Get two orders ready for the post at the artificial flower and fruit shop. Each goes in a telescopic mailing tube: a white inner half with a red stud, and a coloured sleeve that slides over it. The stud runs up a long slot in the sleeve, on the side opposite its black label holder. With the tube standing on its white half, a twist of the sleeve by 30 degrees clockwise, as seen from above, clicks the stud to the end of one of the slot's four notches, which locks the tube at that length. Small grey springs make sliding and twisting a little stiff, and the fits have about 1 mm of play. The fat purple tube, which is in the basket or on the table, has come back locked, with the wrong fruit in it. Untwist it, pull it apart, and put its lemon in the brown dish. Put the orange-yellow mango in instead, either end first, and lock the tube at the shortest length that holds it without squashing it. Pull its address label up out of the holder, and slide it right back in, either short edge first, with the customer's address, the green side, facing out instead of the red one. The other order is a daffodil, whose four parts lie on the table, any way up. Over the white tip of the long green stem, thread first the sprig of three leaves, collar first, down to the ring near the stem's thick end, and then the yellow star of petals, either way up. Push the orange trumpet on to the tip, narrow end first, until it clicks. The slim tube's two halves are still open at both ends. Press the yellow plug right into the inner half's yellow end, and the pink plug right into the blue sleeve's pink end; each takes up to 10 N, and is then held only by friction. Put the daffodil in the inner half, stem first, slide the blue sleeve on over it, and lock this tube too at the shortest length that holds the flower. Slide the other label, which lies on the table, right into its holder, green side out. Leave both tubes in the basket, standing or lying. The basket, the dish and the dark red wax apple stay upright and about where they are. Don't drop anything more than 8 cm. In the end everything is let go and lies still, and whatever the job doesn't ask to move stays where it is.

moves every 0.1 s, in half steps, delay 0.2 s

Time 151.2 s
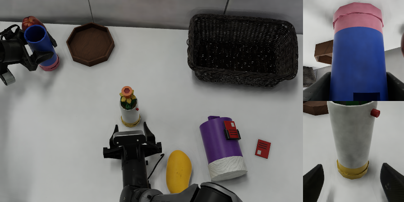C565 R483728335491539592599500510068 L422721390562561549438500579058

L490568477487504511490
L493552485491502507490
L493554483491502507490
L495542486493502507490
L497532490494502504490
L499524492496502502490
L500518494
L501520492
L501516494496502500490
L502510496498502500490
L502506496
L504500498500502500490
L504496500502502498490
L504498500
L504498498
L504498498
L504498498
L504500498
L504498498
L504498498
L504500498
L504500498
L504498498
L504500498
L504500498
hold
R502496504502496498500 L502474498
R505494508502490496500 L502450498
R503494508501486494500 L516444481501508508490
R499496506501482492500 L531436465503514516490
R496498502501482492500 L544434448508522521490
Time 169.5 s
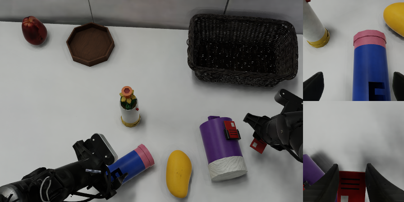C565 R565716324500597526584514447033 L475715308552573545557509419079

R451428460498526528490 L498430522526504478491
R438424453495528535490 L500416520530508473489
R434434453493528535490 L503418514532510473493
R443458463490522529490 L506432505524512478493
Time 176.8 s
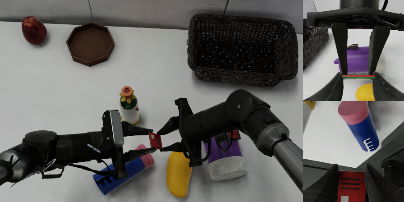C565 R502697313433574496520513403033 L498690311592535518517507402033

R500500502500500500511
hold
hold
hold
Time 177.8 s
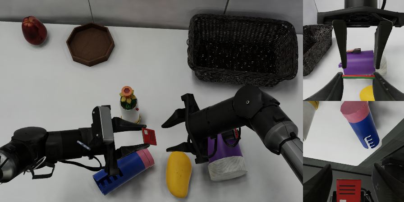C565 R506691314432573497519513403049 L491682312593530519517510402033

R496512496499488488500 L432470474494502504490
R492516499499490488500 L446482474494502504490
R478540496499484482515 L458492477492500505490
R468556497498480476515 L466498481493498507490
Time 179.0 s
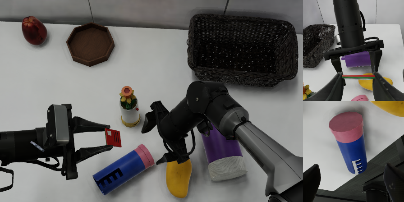C565 R495709313457588482545504411079 L476675308593533518516509402033

R478536500507488485500
R480532502507490487500
R484528501507490489500
R488522503507492491500
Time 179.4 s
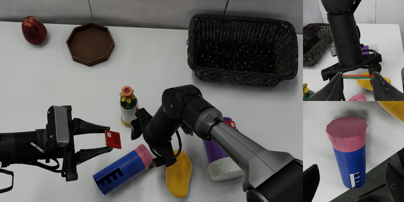C565 R490716312466592480552501415079 L476675307592534518516508402033

R492514505505494494500
R494510504504496496500
R494510502
R494512502
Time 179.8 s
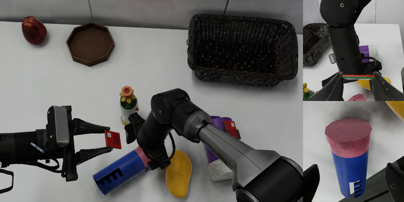C565 R489720311470593480555500417079 L476675307592534518516508402033

R492514503504498498500
R494512502504496498500
R496508502
R498502502
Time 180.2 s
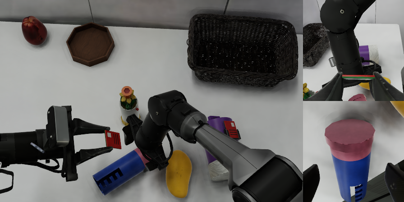C565 R488722311471594480555500417079 L476675307592534518516508402033

R500500504
R500498504
R500498504
R500498504
R500498504
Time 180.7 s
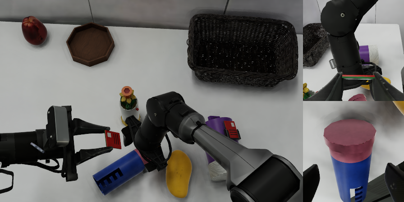C565 R487723311471594480556500417079 L476675307592534518516508402033

hold
hold
hold
hold
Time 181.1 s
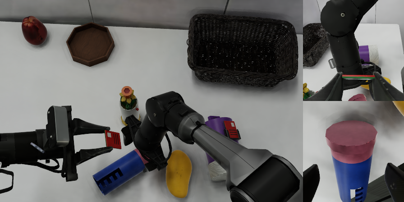C565 R488722311472594481557501418079 L476675307592534518516508402033

R494516499
R490530497
R490532495
R493534491
R495532488
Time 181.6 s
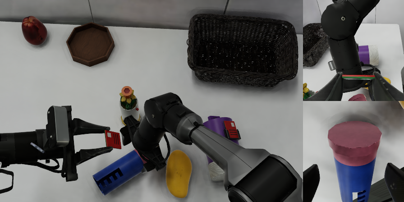C565 R486725312471594483556502417079 L476675307592534518516508402033

R497530488
R497528488
R499520488
R499520488
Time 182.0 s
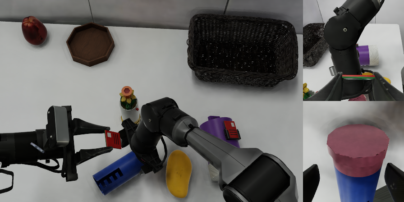C565 R485729312472594483557502418079 L476675307592534518516508402033

R499522486
R499524486
R499518486
R501512488
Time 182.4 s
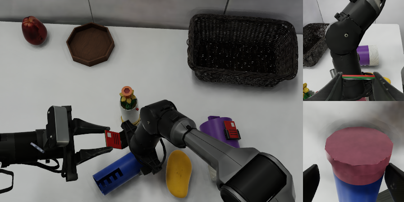C565 R485731311472595484557502418079 L476675307592534518516508402033

R501508490
R501508490
R501508490
R501506490
R501506492496502500467
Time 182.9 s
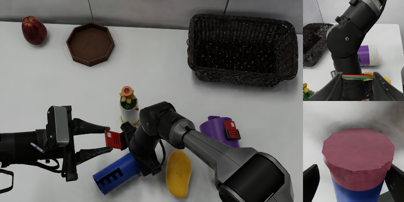C565 R484732311472595483557502418079 L476675307592534518516508402033

R501504494498502500467
R502502496500502500481
R502502498500500500490
R502500500500500500490
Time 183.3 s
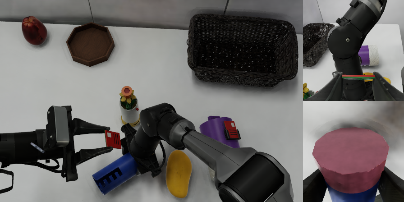C565 R484733310472594482556501417058 L476675307592534518516508402033

R502500500500500500490
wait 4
R502476498
R502450498
R506434500502494502490
R510420503506486503490
R517420509515476509490
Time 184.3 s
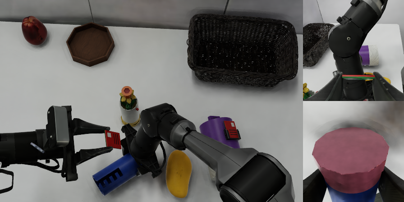C565 R485730309472594481557500418058 L476675307592534518516508402033

R521424510519466514490
R527432512521458516490
R533442509521456514490
R531446506521456514490
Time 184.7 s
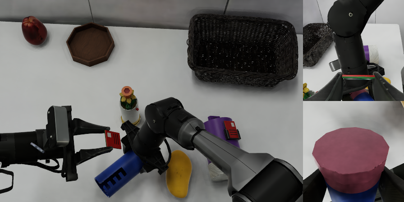C565 R488720309469594483569510428058 L476675307592534518516508402033

R526446504521456516490
R524448504523456516490
R524448504523456516490
R522450504525458516490
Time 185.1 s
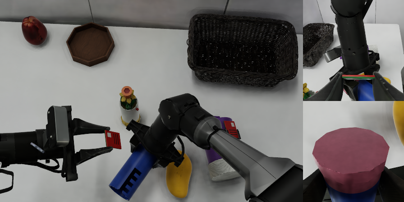C565 R493715309467593485584522450058 L476675307592534518516508402033

R520450504525458516490
R519452506525458516490
R517452509527458516490
R517452509529458516490
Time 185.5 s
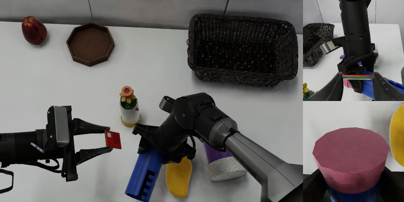C565 R497710309463592488591533474058 L476675307592534518516508402033

R517452509529458516490
R515452511529460516490
R513454513531460515490
R511454513531460513490
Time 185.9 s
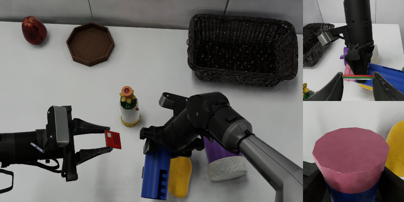C565 R500705310459591491591541501058 L476675307592534518516508402033

R511454513533460513490
R509452515533462513490
R509452517535462513490
R507452517535462513490
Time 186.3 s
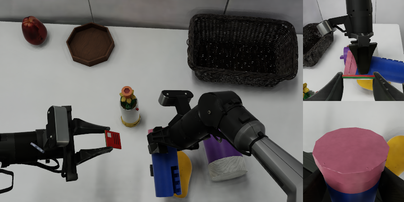C565 R503701311455589494585545528058 L476675307592534518516508402033

R508452519535462511490
R506450522537464511490
R504450524539464511490
R504446524539464511490
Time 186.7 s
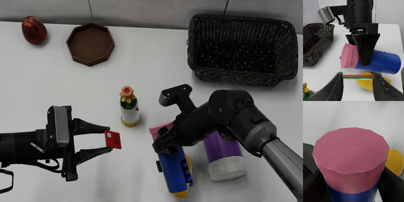C565 R505697313452587498574542553058 L476675307592534518516508402033

R502446528541464511490
R502444530543466510490
R501440532543466510490
R501436536545466510490
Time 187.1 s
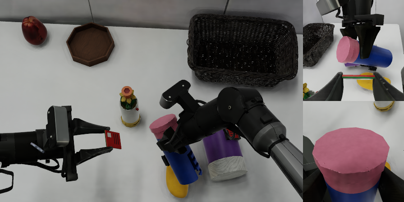C565 R506694315448586502558534574058 L476675307592534518516508402033

R501434536547468508490
R501434534547468508490
R501434534547468506490
R503436532545470506490 L513494511508502497490
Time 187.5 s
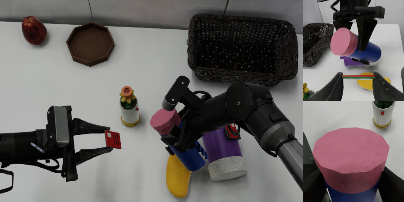C565 R507689318445583507541519589058 L476675307592534518516508402033

R502438530543472507490 L526490522516506495490
R504440526541476505490 L545486540525506492490
R504442524539478505490 L561484555533506489490
R502448522531486506490 L550486548527504492490
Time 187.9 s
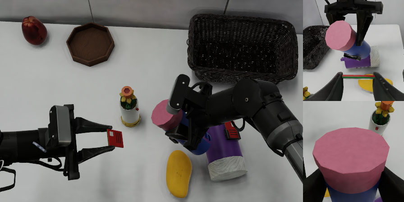C565 R508685321442581512524502597058 L479675309594531517514513402033

R504448520529486506490 L554490548532502493490
R504446520531486506490 L558494547532500493490
R503448518529488506490 L554498542530500494490
R501450516524492504490 L549502538526498496490
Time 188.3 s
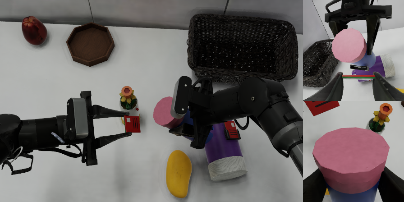C565 R509682322441579515513491599058 L488674316595524519512529405033

R501454514520496504490 L545504532522498498490
R501458514516496505490 L542504529518498499490
R501458514516498505490 L536504525516498499490
R501460514514498505490 L530502520512500499490
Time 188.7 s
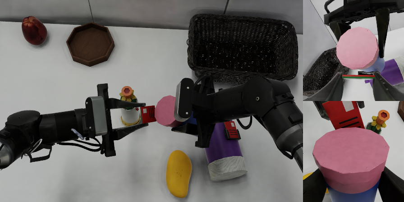C565 R509680322440578517508485599058 L495675321595520522512541410033

R499460512514500505490 L523502516510500499490
R499462512512500505490 L521502512
R499462512511502507490 L521502510504502500490
R499464512510502505490 L521502510
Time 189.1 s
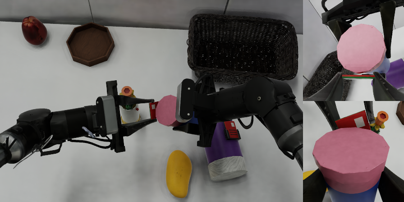C565 R510680323440578518506483598058 L498676323595519523512546412033

R497464512510502505490 L523502510500504500490
R497470508508502505490 L521502508
R499480506504502504490 L515500507
R498490504 L510500503
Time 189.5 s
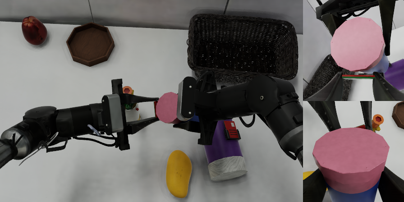C565 R510677324439576520507479598058 L501677325596519522511546412033

R500496502 L508500501
L508500501
L508500501
L506500501
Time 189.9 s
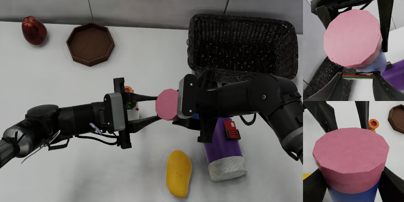C565 R509675324438575522507478597058 L501677325596519522511546412033

hold
hold
hold
hold
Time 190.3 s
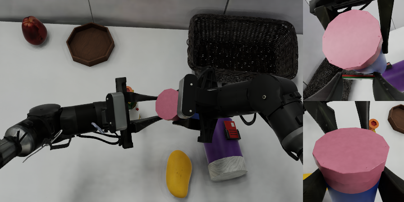C565 R509675324438575522507478597058 L502677325596519521510546412033

L500502498498500502490
L501504494496500504490
L501504494
L502500496
L500496496
L500496496
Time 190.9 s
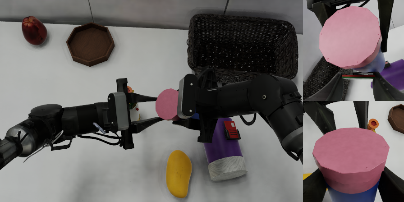C565 R509675324438575522507478597058 L503678325595521521510544411033

L500496496
L500496496
L500496498
L500496498
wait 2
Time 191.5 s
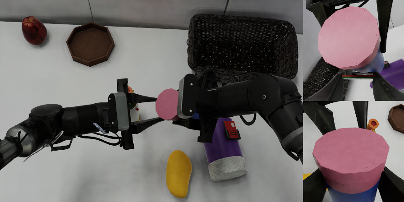C565 R509675324438575522507478597058 L503678325595521521510544411033

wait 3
L504504500500502500490
L508510501
L512514501
L514520503
